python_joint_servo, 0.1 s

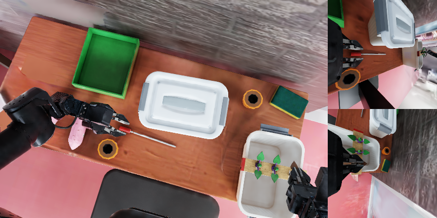R joints 42 -25 -24 -148 -44 70 -10, 275 -317 178, 60 6 -80, 11 -99 0, 6. L joints 6 49 -29 -96 -1 -2 -57, 279 185 54, -3 -70 -71, -100 5 0, 27. Camera 203 27 1049, 17 5 -99, 27 -96 0
right.servo_j([0.727, -0.433, -0.420, -2.591, -0.767, 1.223, -0.176])
right.gripper.move(0.006)
left.servo_j([0.110, 0.861, -0.514, -1.680, -0.016, -0.031, -1.000])
left.gripper.move(0.027)

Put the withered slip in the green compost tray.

right.servo_j([0.864, -0.425, -0.464, -2.643, -0.760, 1.140, -0.154])
right.gripper.move(0.000)
left.gripper.move(0.028)
